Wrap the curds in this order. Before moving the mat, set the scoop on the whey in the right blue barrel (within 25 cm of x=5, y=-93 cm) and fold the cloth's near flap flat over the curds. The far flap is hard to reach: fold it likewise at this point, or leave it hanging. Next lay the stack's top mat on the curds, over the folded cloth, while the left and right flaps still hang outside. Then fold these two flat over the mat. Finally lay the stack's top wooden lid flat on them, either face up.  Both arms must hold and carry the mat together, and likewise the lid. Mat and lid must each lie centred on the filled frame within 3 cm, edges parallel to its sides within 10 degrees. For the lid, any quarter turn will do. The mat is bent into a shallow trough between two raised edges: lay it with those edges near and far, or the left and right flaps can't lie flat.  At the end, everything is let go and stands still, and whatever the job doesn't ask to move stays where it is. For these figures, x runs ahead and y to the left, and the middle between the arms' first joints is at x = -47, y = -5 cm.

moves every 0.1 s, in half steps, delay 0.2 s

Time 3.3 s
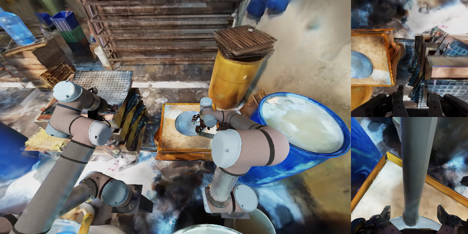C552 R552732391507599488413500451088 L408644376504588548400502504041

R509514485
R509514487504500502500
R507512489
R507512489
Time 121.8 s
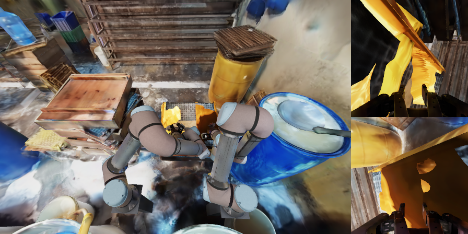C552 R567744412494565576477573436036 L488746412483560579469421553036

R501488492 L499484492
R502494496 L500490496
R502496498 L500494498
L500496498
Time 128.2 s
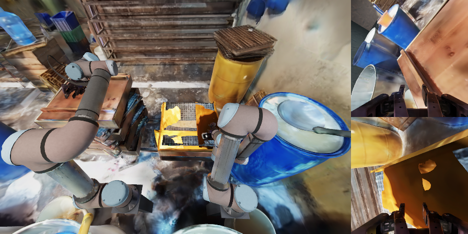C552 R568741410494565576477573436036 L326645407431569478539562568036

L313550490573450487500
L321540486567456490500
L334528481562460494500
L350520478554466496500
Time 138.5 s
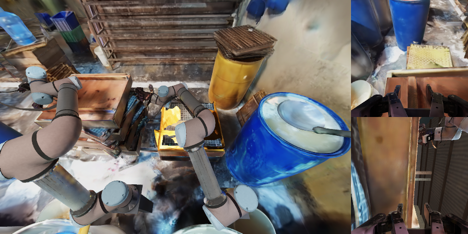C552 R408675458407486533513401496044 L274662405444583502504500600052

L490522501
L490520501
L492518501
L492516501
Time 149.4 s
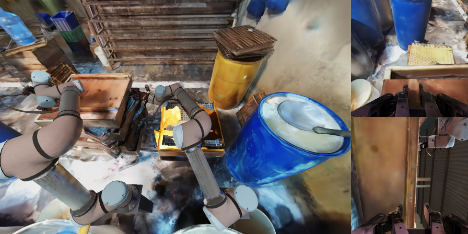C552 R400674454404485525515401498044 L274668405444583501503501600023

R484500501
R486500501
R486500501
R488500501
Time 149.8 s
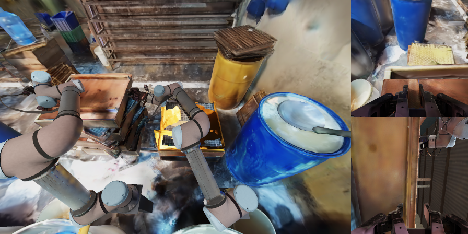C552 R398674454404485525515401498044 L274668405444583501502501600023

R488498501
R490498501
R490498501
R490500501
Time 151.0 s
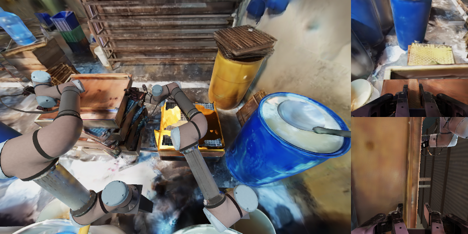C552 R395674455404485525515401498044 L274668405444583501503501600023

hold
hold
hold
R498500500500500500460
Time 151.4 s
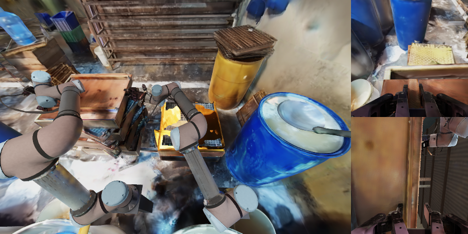C552 R394674455404485525515401498044 L274668405444583501503501600023

R500500500500500500460
R500500500500500500460
hold
R500500500500500500470
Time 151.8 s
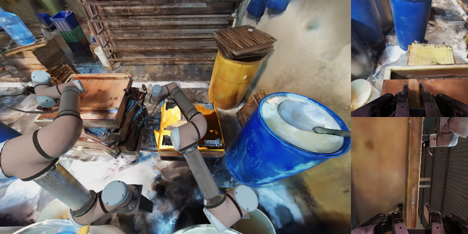C552 R394674455404485525515401498038 L274668405444583501503501600023

R500500500500500500481
R500500500500500500481
R500500500500500500481
hold
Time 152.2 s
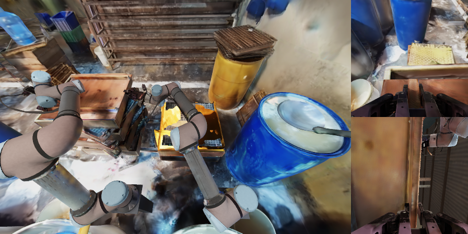C552 R394674455404485525515401498019 L274668405444583501503501600023

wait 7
R502490498 L502488498
R504478498 L504478498
R506466498 L506466498
R508456497 L508458497
R508448497 L506458498
R510440497 L508454499
R510434497 L508454499
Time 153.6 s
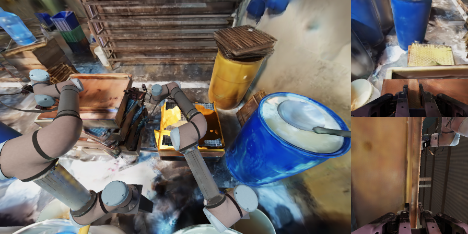C552 R394673455404486525514401499019 L274665404444583501502501600023

R510432497 L508452499
R508442497 L506462500
R516450497 L512470501
R522458497 L516478503
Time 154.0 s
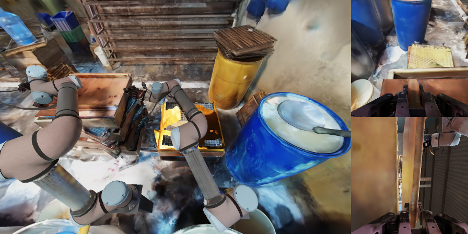C552 R395668455404486525514401499019 L275660404444583501503501600023

R526464496502502502490 L522482505
R528468496 L522486505
R528470496 L522488505
R528472496 L522490505500502500490
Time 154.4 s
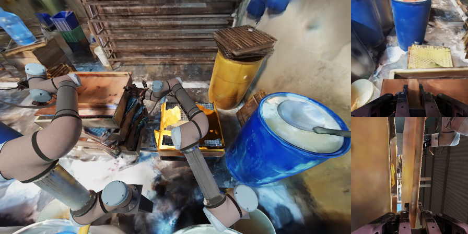C552 R397665454404486525514401499019 L277657404444583501503501600023

R526474496 L520492505
R524474496504502502490 L518492505
R522476497 L518494505
R520476497 L516494503
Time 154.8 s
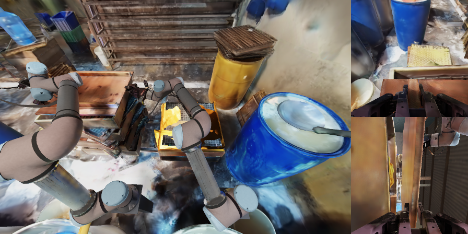C552 R400664454404486526514401499019 L279656405444583501503501600023

R518476499 L514494503
R516478499 L514496503
R514478499 L512496503500502500490
R514478497 L510496501
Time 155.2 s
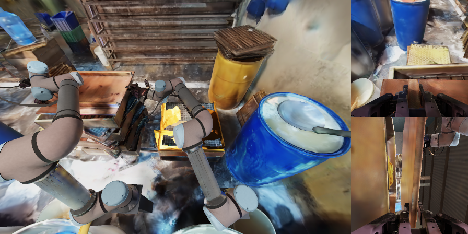C552 R402663454405486526515401499020 L281655405444583501503501600023

R512478497 L510496501
R512480497502502500490 L508496501
R512480499 L508498501
R512480499 L508498501
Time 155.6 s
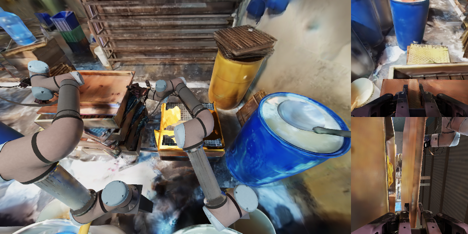C552 R404662453405486526515401498020 L282654406444583502504500600023

R512480499 L508498501
R512480501 L510498503
R510480501 L510498503
R510480501 L508498503
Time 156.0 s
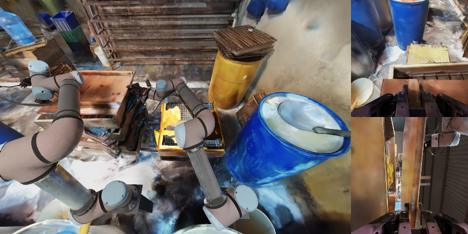C552 R405662453405486527514401498020 L283654406444583502504500600023

R510480499 L508498501
R510482499 L508498501
R510482497 L506498502
R508482497 L506498502
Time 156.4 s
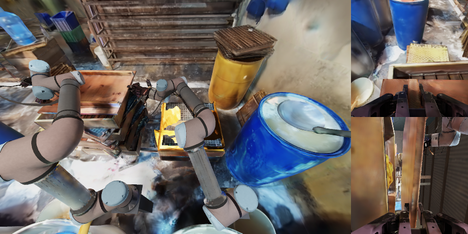C552 R406662453405486527514401499020 L284654406445583502504500600023

R506482498
R504482498
R502482500
R502484500
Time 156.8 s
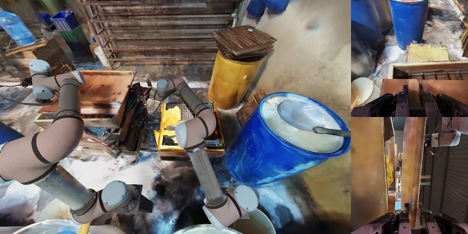C552 R406661453405486527514401499020 L285653406445583502504500600023

R500486500
R500488500
R500492500
R500496500
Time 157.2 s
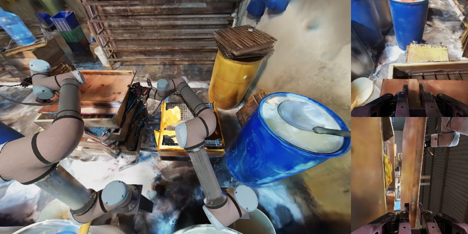C552 R407660453405486527514401498020 L285653406444583502504500600023

hold
hold
hold
hold
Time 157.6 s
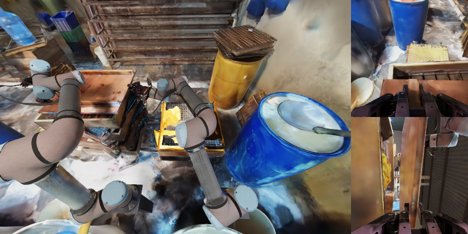C552 R407659453405485527515401497020 L285653406444583502504501600023

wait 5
R512504497500502500490 L508500503500502500490
R524502496 L519500509500504500490
R534502496500504500490 L529498512
R542500495 L535498516500506500490
R546500495500506500490 L539498517502506500490
R548500495500506500490 L539498517500506500490
R550500493500506500490 L541496517
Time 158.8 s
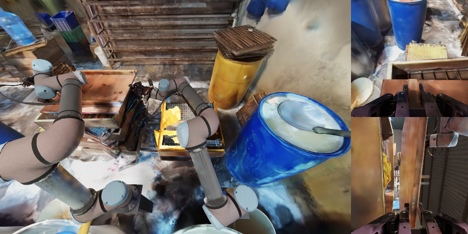C552 R410659453405485528515401497020 L288653407444583503506501600023

R546498495 L537496518502506500490
R546500493500506500490 L535498518
R546502493500506500490 L535500520502506500490
R548502493500508500490 L536500524500506500490
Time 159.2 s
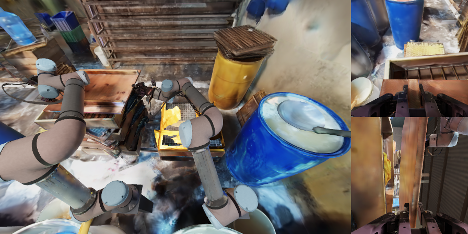C552 R416659452406485530515401496020 L292653409445583504509501600023

R548504493500508500490 L538500526500508500490
R550504493500508500490 L538500528500508500490
R549504491500508500490 L538502526500508500490
R549504491500508500490 L540502525500508500490
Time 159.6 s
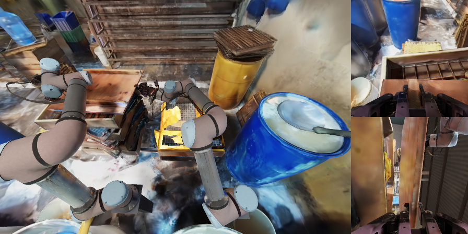C552 R421659451407485533515401496020 L297653412445583506511501599023

R546504491500508500490 L536502524502506500490
R546504491500508500490 L536502526502508500490
R545504489500510500490 L536502530502508500490
R547504489500510500490 L536502532502510500490
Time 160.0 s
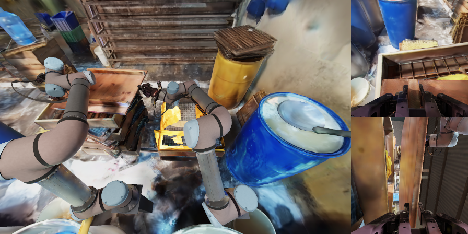C552 R427659450408485536515401495020 L301653415445583507515501599023

R547506487498510500490 L536502534500510500490
R547506487498510500490 L538504534500510500490
R547506487498510500490 L538504534500510500490
R549506485500510500490 L538504536500510500490
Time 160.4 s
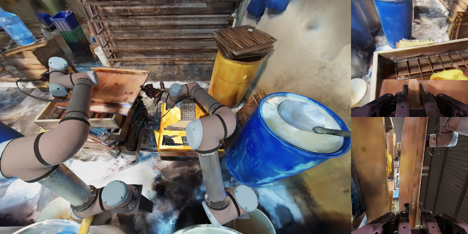C552 R432659449409485540514401495020 L305654418445583510518501598023

R543506487500510498490 L534504532500510500490
R543504485500510498490 L534504532500510500490
R541504483500512498490 L534506534502510500490
R543504481500512500490 L536506534500512500490
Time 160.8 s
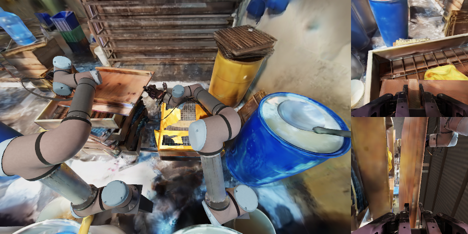C552 R438659447411485543514401495020 L310654422445583512522501597023

R543506479500512500490 L538506536500512500490
R543506479500512500490 L539506538500512500490
R543504477500512500490 L539506538500512498490
R543504477500512500490 L539508538500512498490
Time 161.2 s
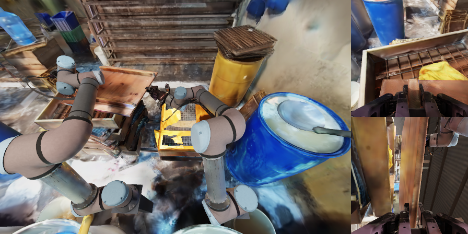C552 R443660445413485547514401494020 L314654426446583514527501596023

R537504480500512500490 L534506534500512498490
R537502478500512500490 L536504534502512498490
R537502478500512500490 L536504534502512500490
R536502476500512500490 L538504536502512500490
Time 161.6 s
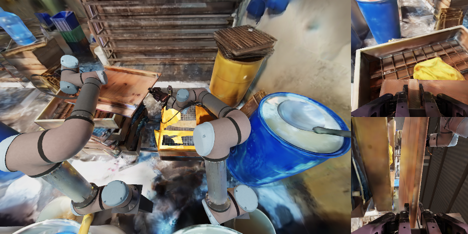C552 R448660443416485552513401493020 L318655430447583517531501595023

R538504473500512500490 L541504537500514500490
R538504473500512500490 L541504537500514498490
R538504471500512498490 L543504537500514498490
R538502471500512498490 L543504537500514498490
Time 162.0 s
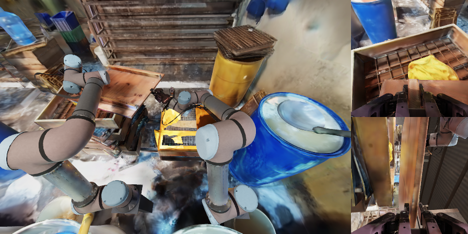C552 R453660440419485556513401492020 L322654433447583520536500593024

R534502474500512498490 L540502535500512498490
R534502474500512500490 L540502535500512498490
R534502472500512500490 L540502535500512498490
R534502472500512500490 L542502535500514498490
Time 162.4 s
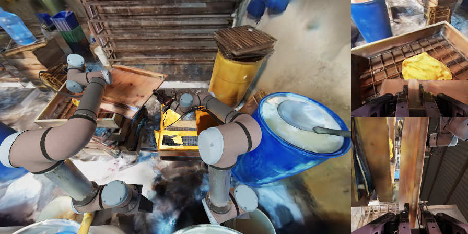C552 R457660437422485560512401492020 L326655437449583522541501591024

R534502470500512500490 L542502535502514498490
R534502470500512500490 L544502535502514498490
R536502470500512500490 L544502535502514500490
R536502470500512500490 L544502535500514500490
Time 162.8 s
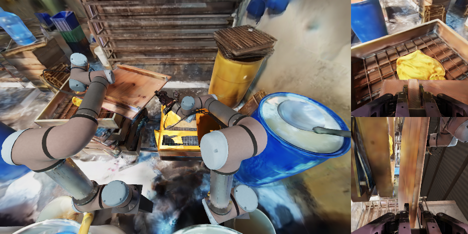C552 R461659434425485564512401491021 L331655441450583525546501589024

R532504474500512500490 L540502533500512500490
R532502474500512500490 L542504531500512498490
R532502474500512500490 L542502531500512498490
R532500474500512500490 L542502529500512498490
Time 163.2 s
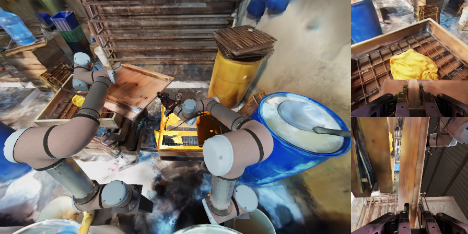C552 R466659430428485568512401490021 L336655444451583528550501586024

R534502472500512498490 L544500529500512498490
R534502472500512498490 L544500529500512500490
R534502472500512498490 L544500531500512500490
R534502472500512500490 L544500531502512500490
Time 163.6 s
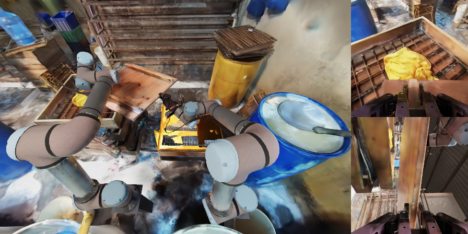C552 R470659427432485572511401490021 L340655448453583530554501584024

R532502474498510500490 L542500529502512500490
R532502476498510500490 L542500527502510500490
R532502476500510500490 L542500525500510498490
R532504476500510500490 L544500525500510498490
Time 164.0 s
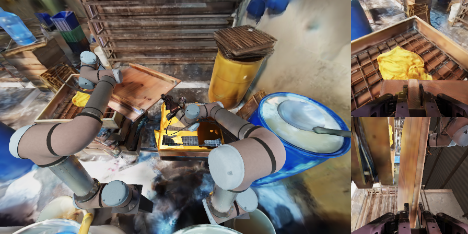C552 R474659424435485575510401489021 L346654451454583532559501581024

R535504478500510500490 L544500525500510498490
R535504478500510500490 L546500525500510498490
R535502478500510500490 L546500525500510500490
R536502476500510500490 L546500525500510500490
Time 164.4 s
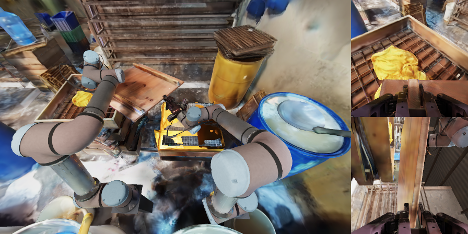C552 R478658421439485577510401489021 L351654454456583534562500578024

R533502478500510500490 L542500523500510500490
R533502480500510498490 L541500521500510500490
R533502480500510498490 L541500521500510500490
R535502480498510498490 L543500521500510500490
